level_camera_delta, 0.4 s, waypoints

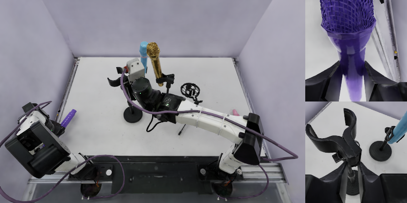R -95 548 414, -50 25 83, 86 2 51, 18. L -487 801 305, -22 98 -2, -90 -20 38, 34. Camera 858, 0 86 52, 100 0 0

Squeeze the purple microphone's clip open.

R505536501499502497482 L513542490496501496466
